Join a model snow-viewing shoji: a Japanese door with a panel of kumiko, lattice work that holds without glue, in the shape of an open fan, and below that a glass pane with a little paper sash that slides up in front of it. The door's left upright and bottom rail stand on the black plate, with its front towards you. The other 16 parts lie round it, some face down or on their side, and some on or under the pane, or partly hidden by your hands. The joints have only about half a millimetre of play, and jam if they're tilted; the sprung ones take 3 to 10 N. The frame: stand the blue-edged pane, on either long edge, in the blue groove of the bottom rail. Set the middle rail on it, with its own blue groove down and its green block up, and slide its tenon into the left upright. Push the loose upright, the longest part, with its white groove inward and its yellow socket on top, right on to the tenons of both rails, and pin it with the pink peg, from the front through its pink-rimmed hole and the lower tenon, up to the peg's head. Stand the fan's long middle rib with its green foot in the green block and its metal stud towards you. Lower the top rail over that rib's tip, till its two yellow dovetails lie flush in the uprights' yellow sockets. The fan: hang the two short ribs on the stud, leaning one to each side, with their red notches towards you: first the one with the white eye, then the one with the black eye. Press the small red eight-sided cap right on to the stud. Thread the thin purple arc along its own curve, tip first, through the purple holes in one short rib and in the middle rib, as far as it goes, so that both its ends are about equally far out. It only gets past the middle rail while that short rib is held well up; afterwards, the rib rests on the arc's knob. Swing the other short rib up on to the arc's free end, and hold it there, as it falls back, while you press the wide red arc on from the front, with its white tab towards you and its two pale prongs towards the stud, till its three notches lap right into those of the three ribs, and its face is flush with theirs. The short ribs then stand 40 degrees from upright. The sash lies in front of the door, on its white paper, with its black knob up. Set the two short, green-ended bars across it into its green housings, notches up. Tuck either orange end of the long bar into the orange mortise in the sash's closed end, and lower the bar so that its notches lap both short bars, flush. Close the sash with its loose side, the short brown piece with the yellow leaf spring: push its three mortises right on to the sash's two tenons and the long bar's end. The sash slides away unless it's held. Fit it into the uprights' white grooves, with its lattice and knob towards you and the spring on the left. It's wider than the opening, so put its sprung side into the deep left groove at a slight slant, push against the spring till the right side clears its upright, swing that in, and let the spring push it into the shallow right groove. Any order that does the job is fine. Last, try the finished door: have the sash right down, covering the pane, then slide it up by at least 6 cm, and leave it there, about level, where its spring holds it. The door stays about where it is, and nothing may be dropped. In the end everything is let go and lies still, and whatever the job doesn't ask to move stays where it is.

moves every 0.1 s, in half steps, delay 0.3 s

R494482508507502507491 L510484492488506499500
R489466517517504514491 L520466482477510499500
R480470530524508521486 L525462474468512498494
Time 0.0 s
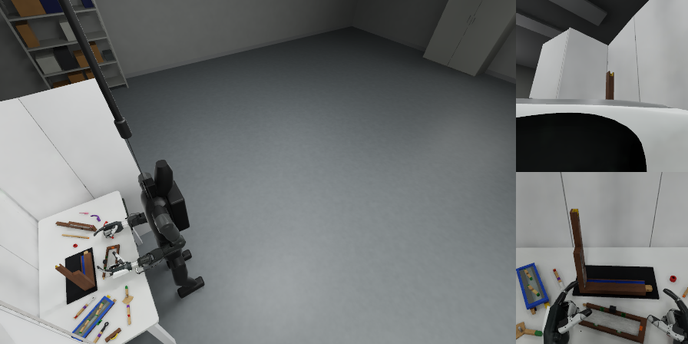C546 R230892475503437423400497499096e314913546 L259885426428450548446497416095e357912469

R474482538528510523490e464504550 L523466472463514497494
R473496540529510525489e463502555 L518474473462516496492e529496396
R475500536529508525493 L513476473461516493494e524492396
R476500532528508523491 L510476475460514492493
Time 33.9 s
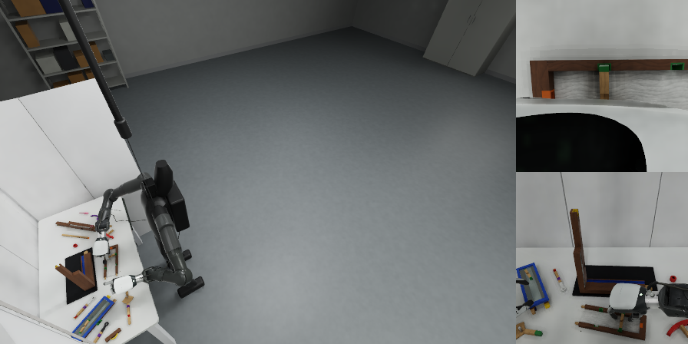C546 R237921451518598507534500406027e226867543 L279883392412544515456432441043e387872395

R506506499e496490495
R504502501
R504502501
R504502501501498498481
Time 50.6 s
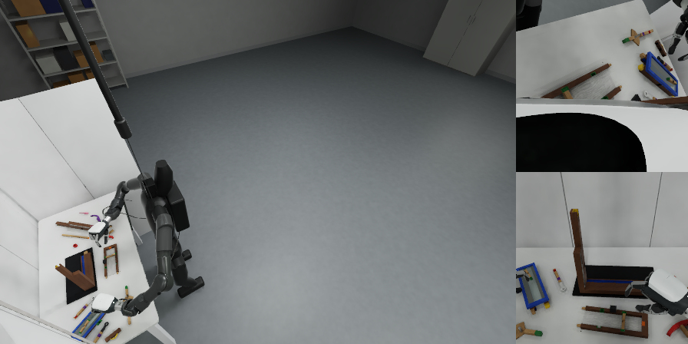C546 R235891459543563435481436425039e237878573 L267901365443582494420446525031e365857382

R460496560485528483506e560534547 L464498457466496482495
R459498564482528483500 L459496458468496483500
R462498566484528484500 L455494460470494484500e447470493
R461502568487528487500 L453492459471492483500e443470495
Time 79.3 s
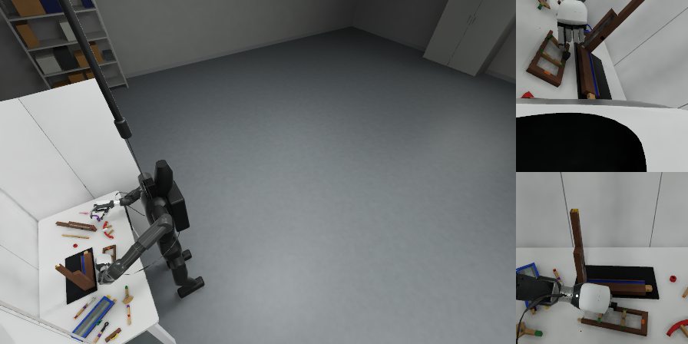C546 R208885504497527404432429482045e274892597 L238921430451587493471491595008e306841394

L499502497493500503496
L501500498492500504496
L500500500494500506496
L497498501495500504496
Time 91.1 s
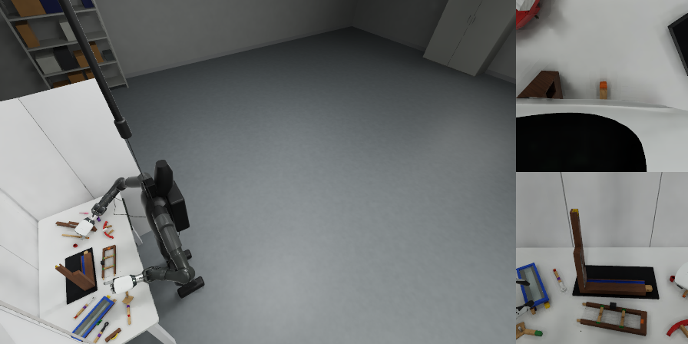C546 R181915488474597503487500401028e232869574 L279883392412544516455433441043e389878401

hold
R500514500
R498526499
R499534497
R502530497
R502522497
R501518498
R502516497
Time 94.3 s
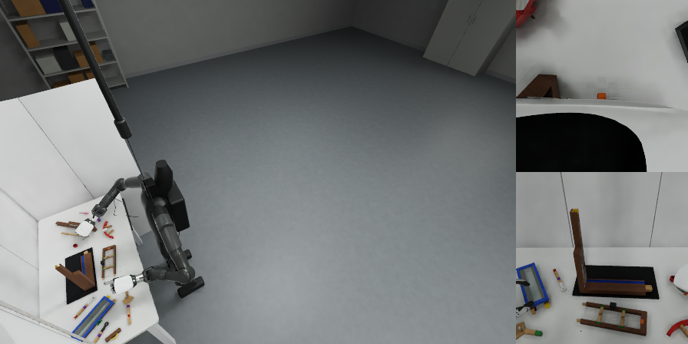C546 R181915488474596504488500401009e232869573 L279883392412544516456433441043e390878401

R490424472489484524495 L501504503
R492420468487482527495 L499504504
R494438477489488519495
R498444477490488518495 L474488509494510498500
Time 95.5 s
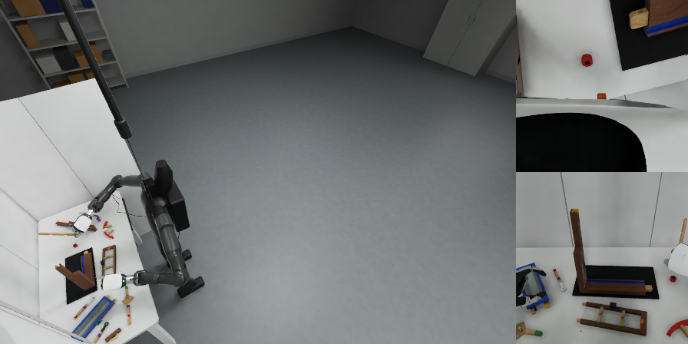C546 R186884472441575471530487406009e229862574 L267876398420550533440429464043e381874394

R535450480494474527495 L479426524466524496500
R537454484495474525495 L478420526465520498500
R542456485495472525495 L475418529464518500500
R541462489498472525495 L473418530463516497494
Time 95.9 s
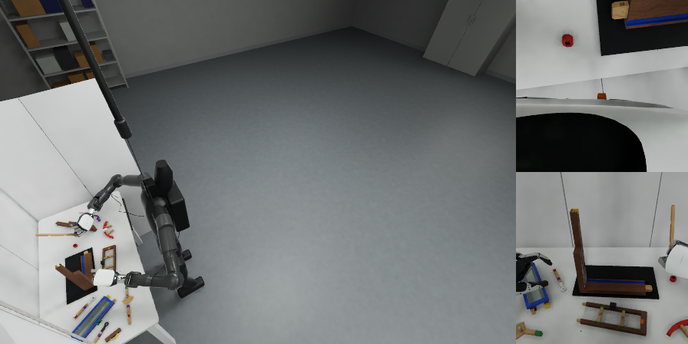C546 R193877467436563456549490413009e228860574 L263866402428560536433427488043e376864387

R540466491498474525495 L472416531463512497494
R525472495498484518495 L479434520474506502500e465466484
R523476498498484513495 L477434520477504502500
R530478498498480518495 L470436523473502497500
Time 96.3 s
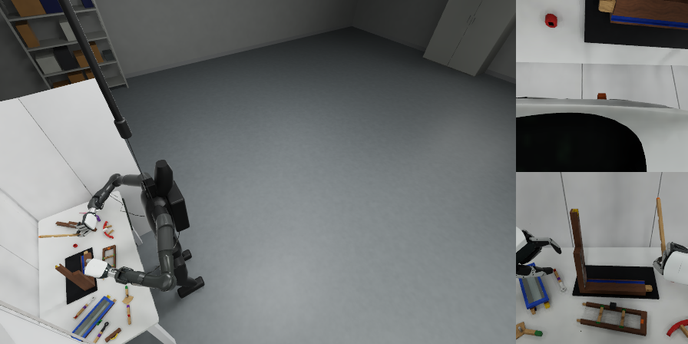C546 R202872464436552443566499425009e227858574 L259854409435570530430430512040e370855382

R527478499499482516495 L470434523475502498500
R526482501499484516495 L467422531478502500494
R528482502499482519495 L462426532481498497494
R529484503500482517495 L460422538481500497500
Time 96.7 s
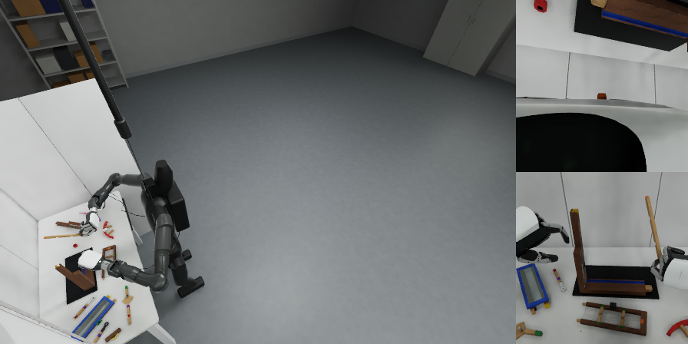C546 R208871463439547436574505433009e227856574 L254845413438576520428435524040e361848379

R528484505500480517495 L456424547483500496500
R530486506502480518495 L453428552486500493500e396456507
R527488506503482517495 L455432556488500492500e396458514
R529490507503482517495 L452446564492502490500
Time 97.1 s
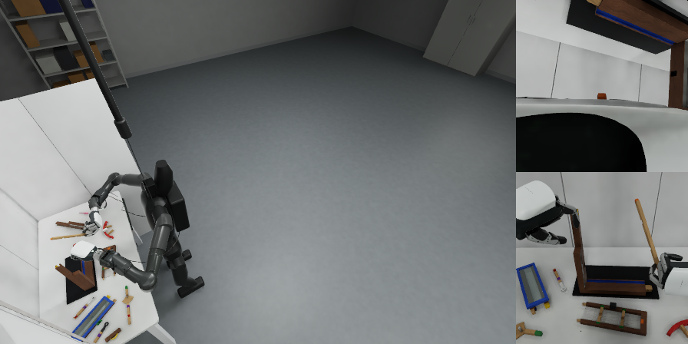C546 R214870463443542429581514443009e226855574 L248835417444582509423444529034e349839378

R528490509502482516495 L453456562493502488500
R523490508500484514495 L458468559495502487500
R514490507501488513495 L466470547497502491500e425474529
R510490507501490510495 L473482537497500493500e439494526
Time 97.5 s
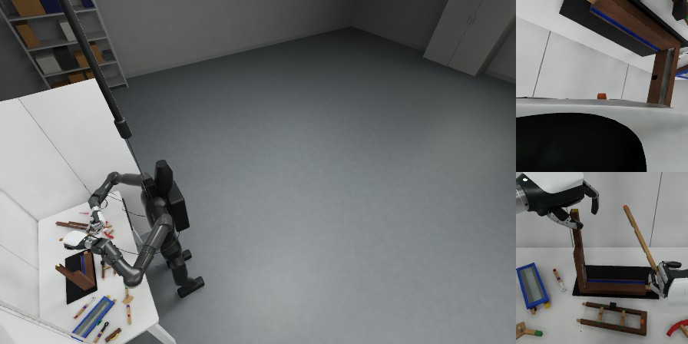C546 R220871464449539424586523454009e225853574 L240829427453588503417455532034e332832380

R508488506501492510495 L476496532499500494500
R506490506500494507495 L481504528
R506490506500494507495 L483502518501500496500
R504490505500494507495 L487502513
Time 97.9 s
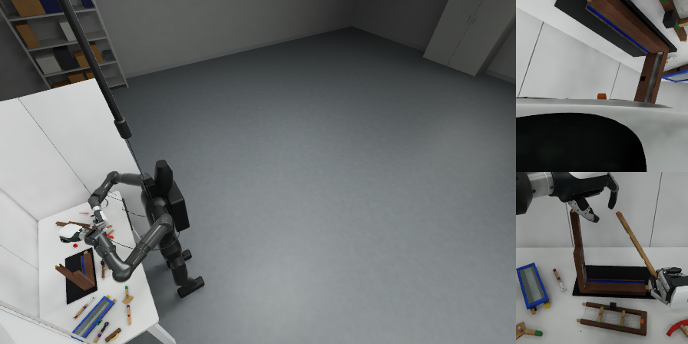C546 R223871465452537421587529460009e225852574 L235827434459591501414461533034e321828385

R502488504498496506495 L488502511501500496500e469518518
R502488504498496506495 L488502511e466524518
R504490505499496504495 L487504515501500496500
R502490504 L491510513
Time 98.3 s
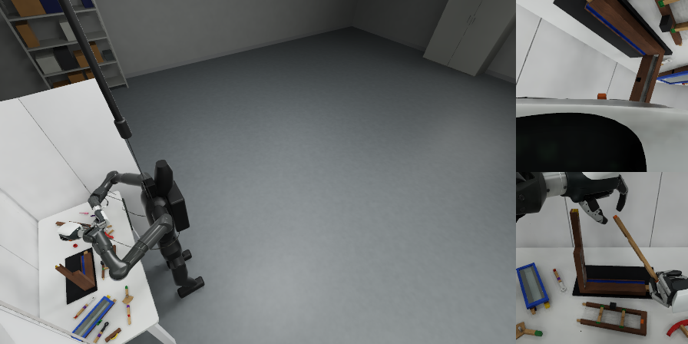C546 R225872466453537420588531463009e225851574 L232828436462592500413464534034e316828387

R499490502 L496502507
R497490501 L497496501e491512506
R499488502 L498496499e492512504
R499488502 L498496503
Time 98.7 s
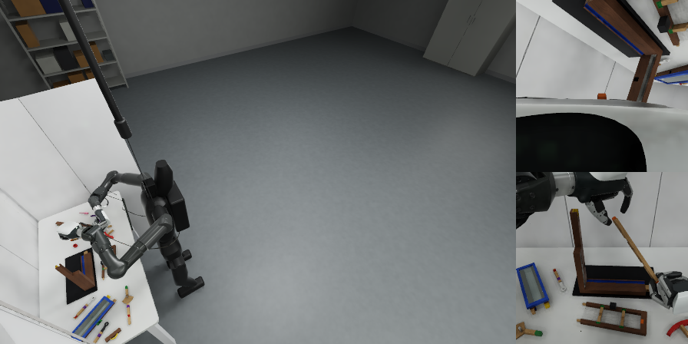C546 R226872466454537419588532465009e225851574 L231830438464593500412466534034e312830389

R496490502
R496492502
R497494501
R500496500
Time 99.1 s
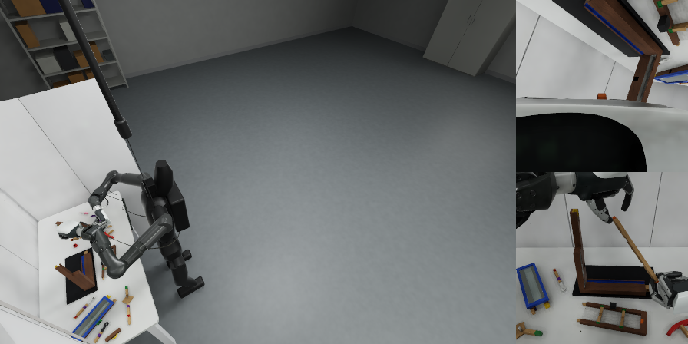C546 R226871466454536419588533465009e225850574 L230828438463593500413465534034e311831390

hold
hold
hold
hold
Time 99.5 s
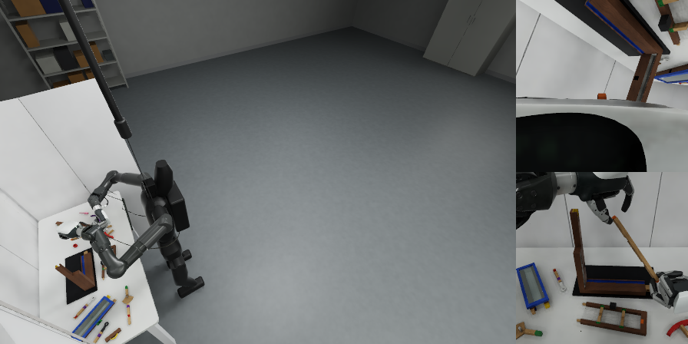C546 R226871467454536419588533465009e225850574 L230828438464593500412466534034e311832390

hold
L494518498
L488534499499502497500
L489538502
L491532503e489540509
L491526503500502500500e488540511
L493528507
L496520507
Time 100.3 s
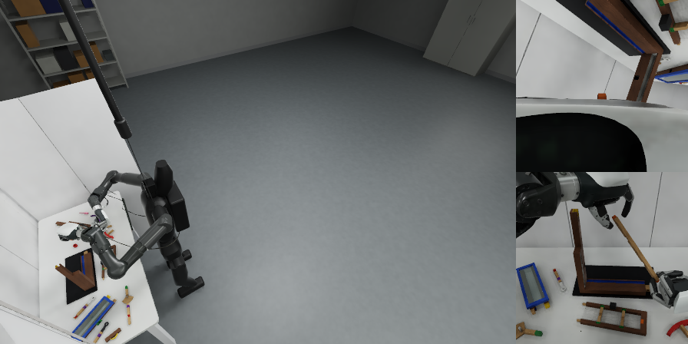C546 R226871467454536419588533465009e225850575 L228833437464593499412467534034e311835390

L496514502
L494512501
L496512502e492524509
L494512501500502500487e491526510
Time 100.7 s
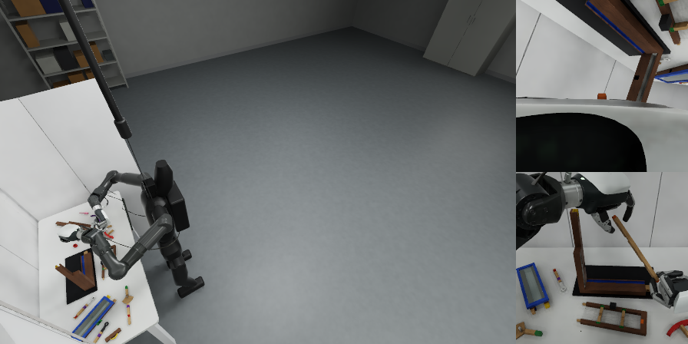C546 R226871467454536419588533465009e225850575 L227837438465594500412467534034e309840392

L494514506503504499487
L495512504
L497506501
hold
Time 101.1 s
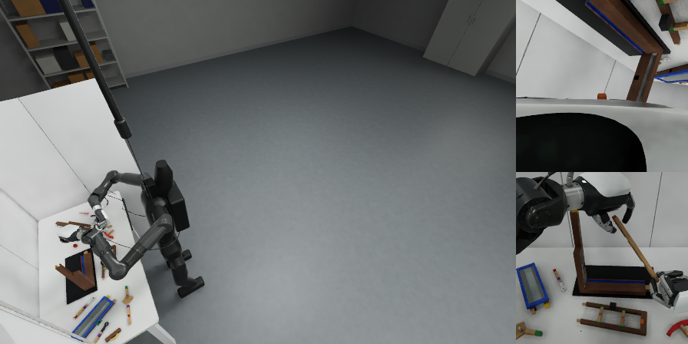C546 R226871467454536419588533465009e225850575 L226839438465594500412467535021e308843393

hold
hold
L499498502500500500481
L499500502500500500481
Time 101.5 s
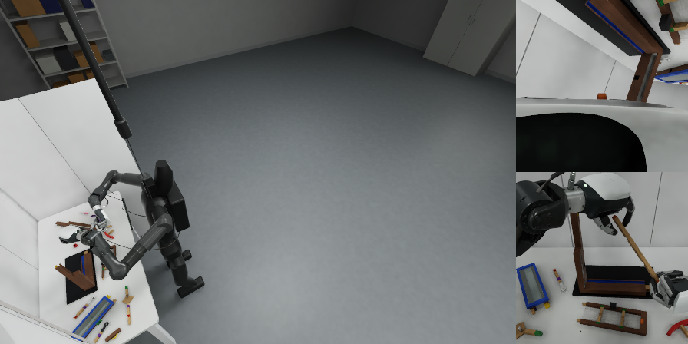C546 R226871467454536419588533465009e225850575 L226840438466594500412468535021e308844393

L499500502500500500494
L500500500500500500495
L500498500500500500495
hold
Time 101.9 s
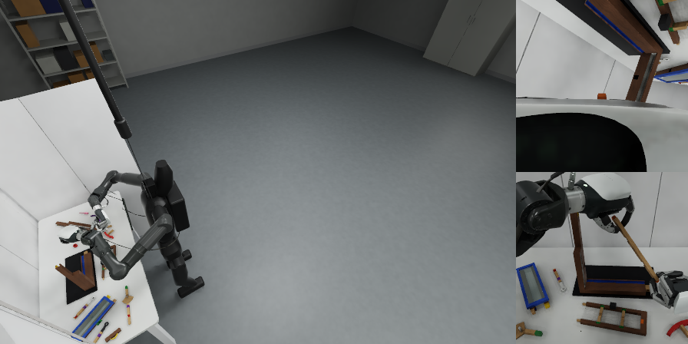C546 R226871467454536418588533465009e225850575 L226840438466594501412468535009e308844393

hold
hold
hold
R498500499502500501514
R500500500502500501505
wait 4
R498500503498500499518
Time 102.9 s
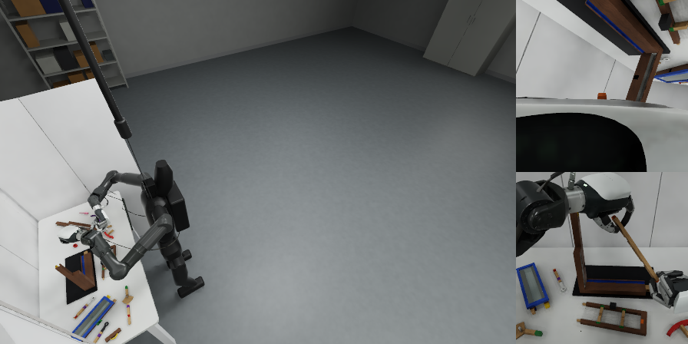C546 R226870467454536419588533465010e225850575 L226840438466594501412468535009e308844393

R498500506498502499518
R501502506500502500511
R502502504500500500505
R509498511
R514496522
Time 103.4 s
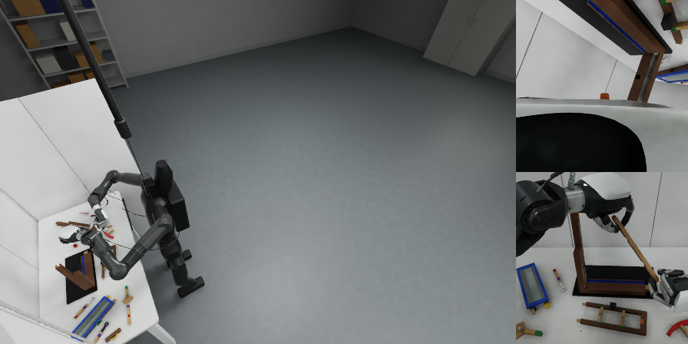C546 R225870467453535419587534464021e225849575 L226840438465594501412467535009e308844393

R517492528
R515492524
R514492519
R512494515
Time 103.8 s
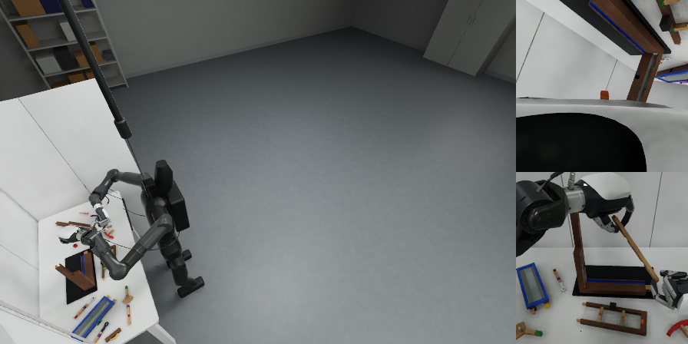C546 R227869470453535419587535465021e226848578 L226840438465594501412467535009e308844393

R510494514
R510494514
R510494514
R508496513
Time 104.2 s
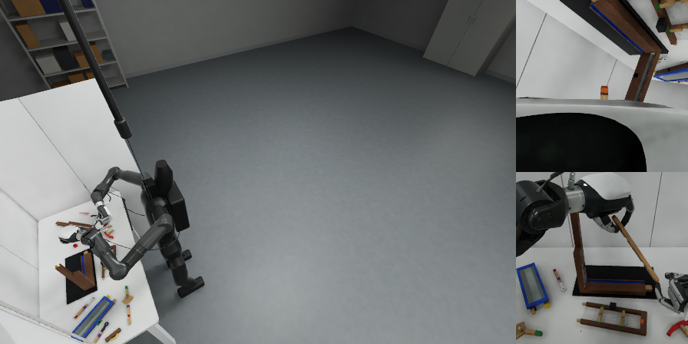C546 R229868473453535419587535465021e227847582 L226840438465594501412467535009e308844393

R506498506
R503500502
hold
hold
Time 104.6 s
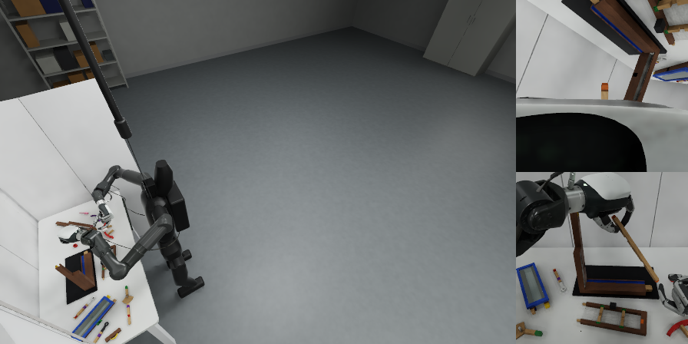C546 R230867475453535419587535465021e228846583 L226840438465594501412467535009e308844393

hold
hold
hold
hold
R517490511496500488505 L510528499504496505495
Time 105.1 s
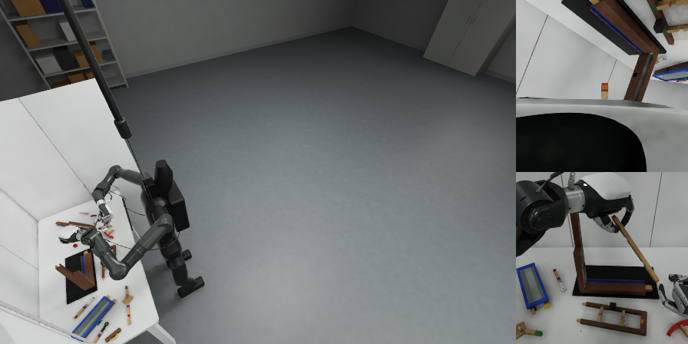C546 R230867475453535419587534465021e229846585 L226840438465594501412467535009e309846393

R529482522493502478505 L519558501508492510495
R522488522496502485505 L521560502508494506495
R514494514498502484507 L531564487513490502495e532594514
R514490507496502478507 L537556470517482504495e541606518
R514488505493502478505 L541560472521484502495
R512492503494502477506 L542572473522486496495
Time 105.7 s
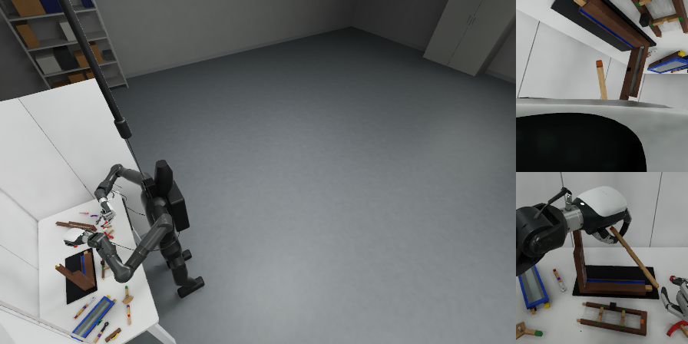C546 R234864478458538418591521463024e230846587 L229847436459591501413460529009e314856393

R511490502493502474506 L540568462521482495495e553588526
R509492501494502477505e511530505 L534556460518482495495e543582534
R508492503494502477507e513532506 L534562467520484492495
R508492503493504474506 L537568474523484491495
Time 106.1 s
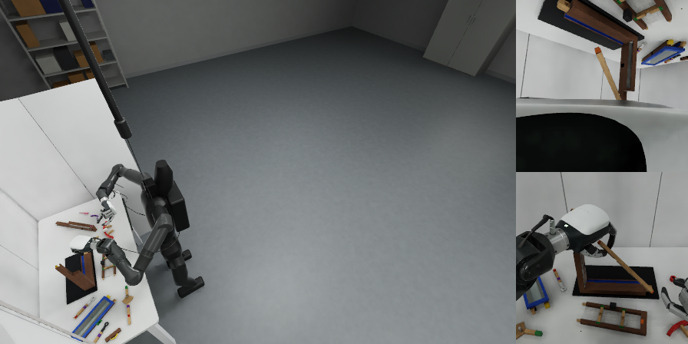C546 R237861479463541417592503461027e232848589 L236856429457590507411456514009e322871396

R508494503496502478505 L533560469520484492495e538564537
R504496501496502478506 L532560466518482491495e535564545
R500492500493504474506 L532564474521482490495
R500494500494504477505e512530503 L529560481521486490495
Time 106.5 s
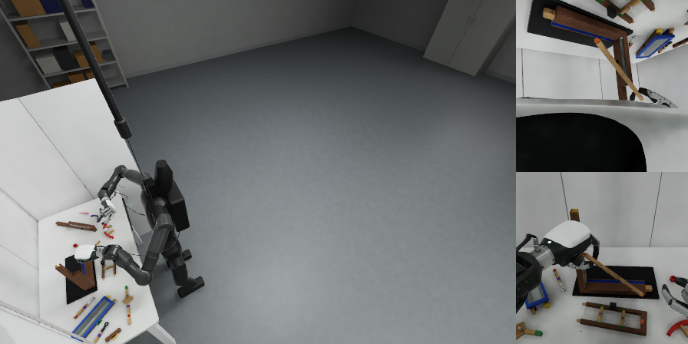C546 R238859480468543416590487459029e233852590 L242866422459590513409459498009e330882401

R499496502494504477506e514532505 L529562479521486487495
R498494503493504474506 L531566472522484488495e529546546
R496496502496504478505 L527560477519486489495e521546551
R494498501496504478506 L525568488523486487495
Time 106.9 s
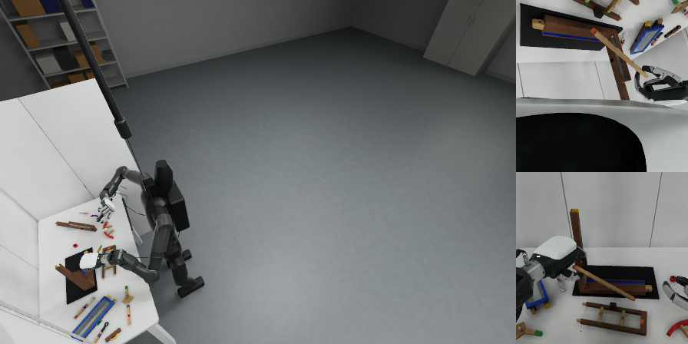C546 R238857480473544414585470458032e235856591 L247876417462591520408465484009e336891407

R493496503495506472506 L527574492524486485495
R494498501496504478505e515530503 L523560491519488489495
R493500503494504477505e516534501 L518564495521488487495e513530545
R488500504493506471505 L514572500526488486495e506532555
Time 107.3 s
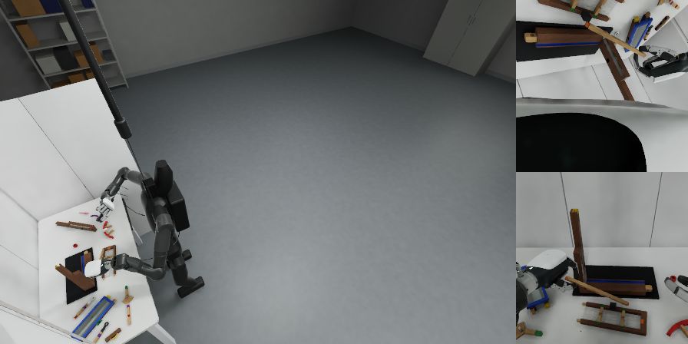C546 R236855481479545414577453456034e237859592 L252887413467590529408475471009e340898414

R491504503495504479505 L510560507522492488495
R489504505496504481506 L497560522519496489495
R485500504495506475506 L484562530522500488495
R487500505496506478505e518528502 L483556529521500490495
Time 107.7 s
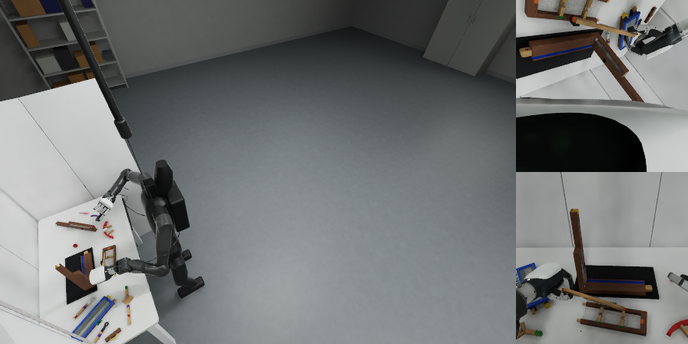C546 R235855481483545412567440456036e240864592 L255899412471588538409487461009e342902421

R487506505494506477506e521534502 L473550537517504492495e471514546
R483506508493506471505 L460544545512506496495e463512548
R487508505496506478505 L464532543509506497495
R483508508496508478506 L480514525506504499495
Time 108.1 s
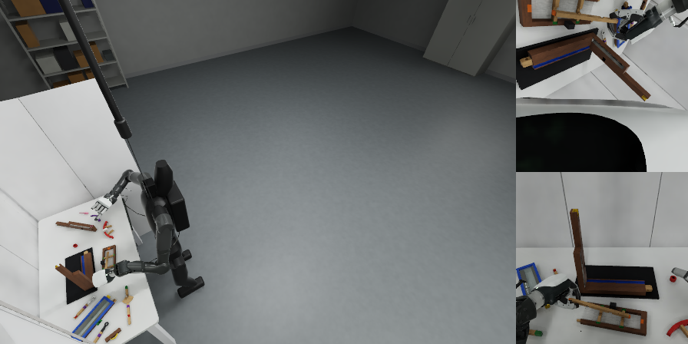C546 R231854483487544411555429457038e242867593 L252909416477585548408498461009e341904426

R477508509492508468506 L492500509
R472514513492510466506e529538503 L496496499
R472518513494510467505e532540502 L498496499
R473522515493510464505 Le492502512
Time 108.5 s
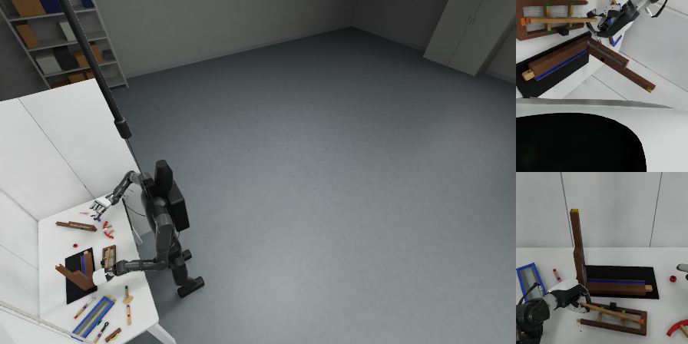C546 R227855484491542410538418458040e245871594 L248914422480583553407502463009e337906431

R473524518493510464505 Le492502512
R473528518493510464505 L498498503
R473528518494512467505 L499500504
R475532519494512467500e538536501
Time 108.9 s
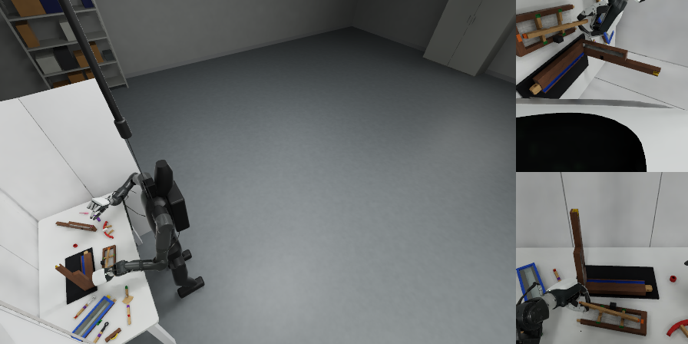C546 R222858487495539408514409460042e251877594 L248913420478583552408500462009e337906432

R477534520493510464500e540538501
R477536523493510464500
R477538523494510467500
R480540523495510465500
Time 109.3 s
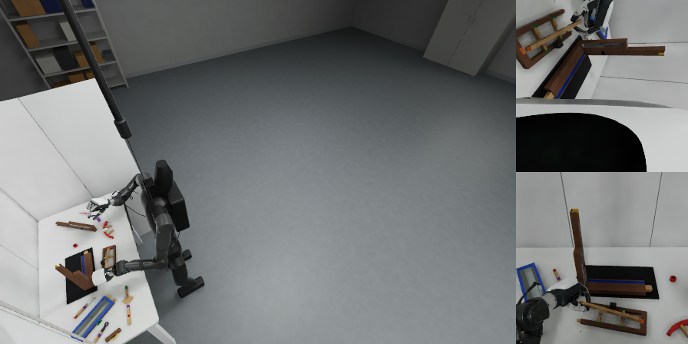C546 R216864491496536407488407465043e256881595 L248913421479583552407500463009e337906432

R482544524495512465500e544532499
R485546526495512465500e550536497
R487544527492512466500
R490528518495508479500
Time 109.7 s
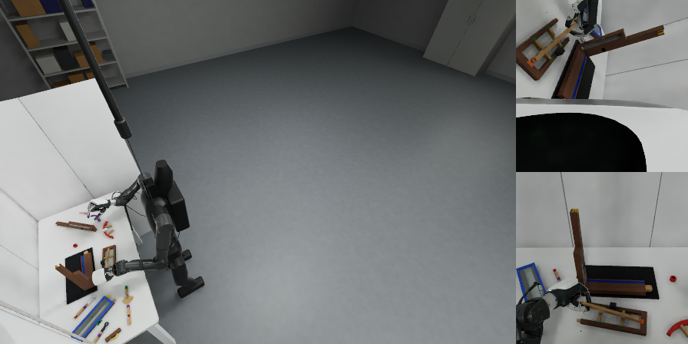C546 R211871496498533406464412470043e262886596 L248913421479583552407500463009e336906432

R495524514497506483500
R495524514498506482500
R495526514498506482500e532520495
R498522511497504486500e533522491
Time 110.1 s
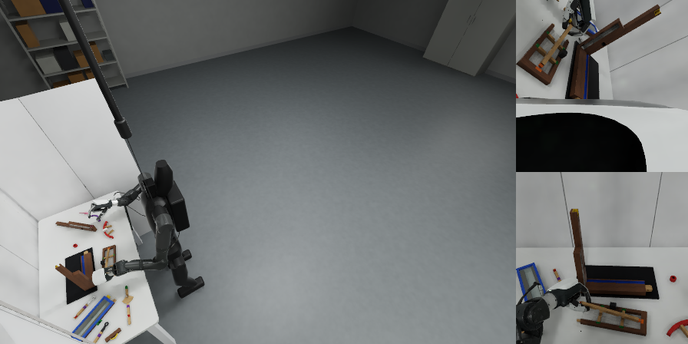C546 R209877500498529404447418476043e269890596 L248913421479583552407500463009e336906432

R500512507496502492500
R499510504497502493500
R498512506498502492500
R500514507498502489500
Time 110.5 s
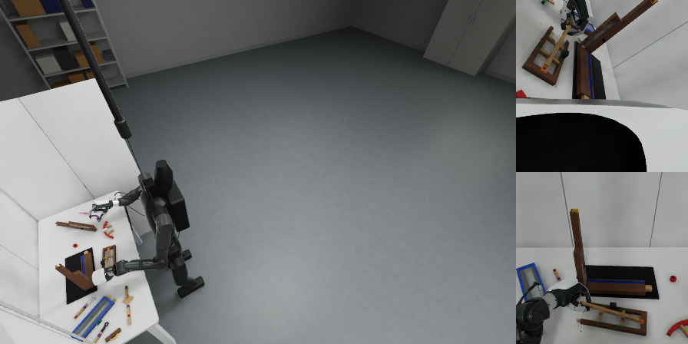C546 R209881502498528404439424479043e273892596 L248913421479583552407500463009e336906432

R499516509499504490500e526518491
R500514507498504492500e528520487
R499508504
hold
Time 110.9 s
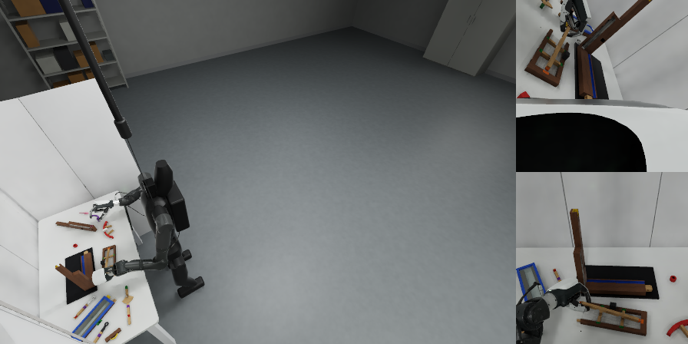C546 R208884504498528404434428481043e275893595 L248913421479583552407500463009e336906432

hold
hold
hold
L502506501
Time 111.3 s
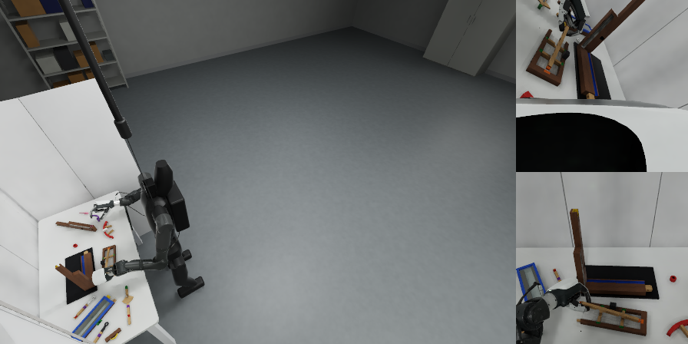C546 R208884504497526404432429483043e278895594 L248913421479583552407500463009e337906433

L506510502503500502495
L508514503
L509516501504498501495
L500514500
L491510499
L497508501
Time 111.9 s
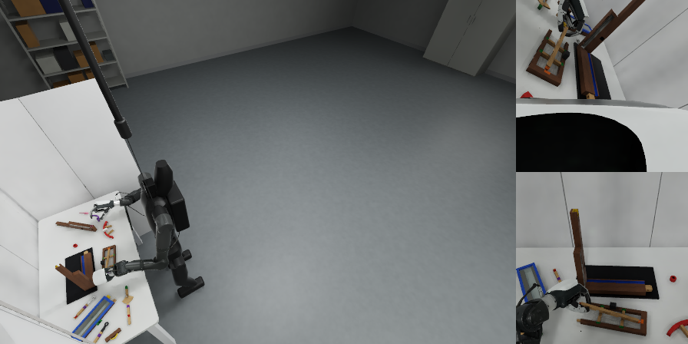C546 R208885504497526404432429483043e278895594 L249915422479582553407500463009e337906433

L508508503
L504510501
L498510499
L500508500
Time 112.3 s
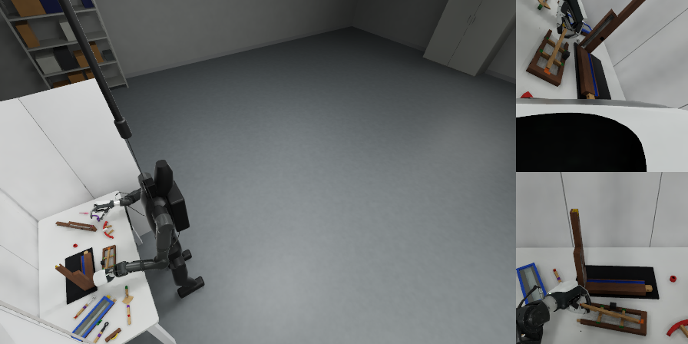C546 R208885504497526404432429483043e278895594 L248916421478582554407500463009e338907434

L504508501
L501506506
L499506512502498501495
L497504512
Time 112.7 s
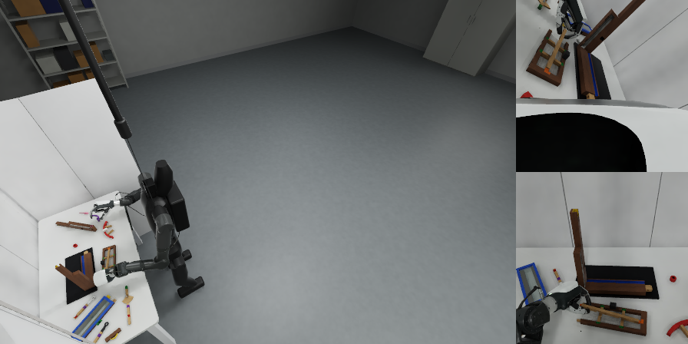C546 R208885504497526404432429483043e278895594 L248916421478581554407500463009e338907434

L498508511506500502495
L499510509508500503495
L500512507508500503495
L501514506507500500495
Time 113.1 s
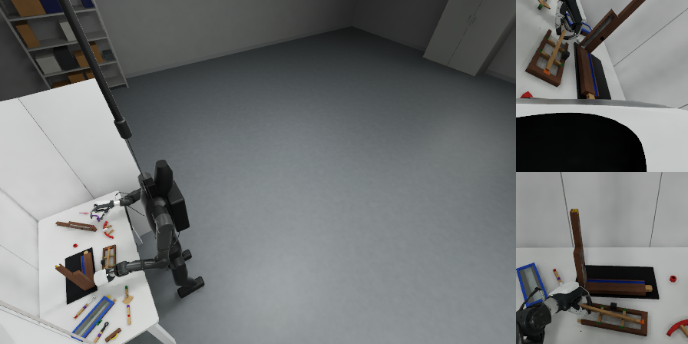C546 R208885504497526404432429483043e278895594 L247917423477581554407499462009e338907435

L501510506
L501506503
hold
hold
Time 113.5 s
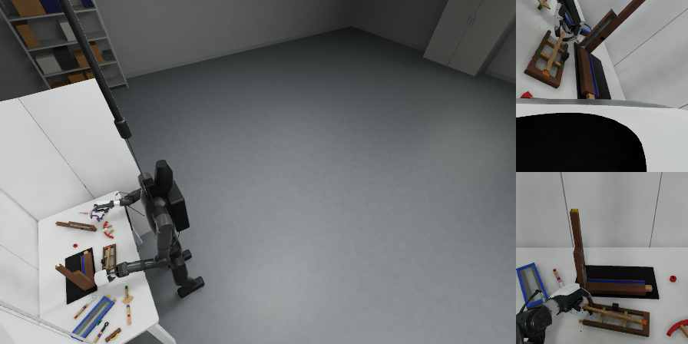C546 R208885504497526404432429483043e278895594 L247919424477579557407500462009e339908436

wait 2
L504498501497498501495
L507494497496496499495
L504490498494496498495
L500488500492498497495
L499486502492500497495
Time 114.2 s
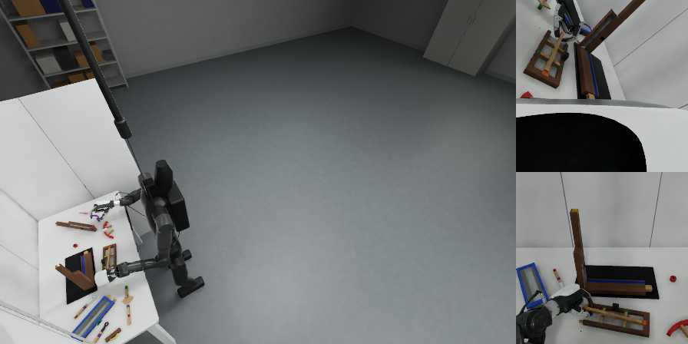C546 R208885504497526404432429483043e278895594 L248919423476579556408499462009e339908437

L499486502492500497495
L496492507e487500515
L493500510e487502523
L493502514
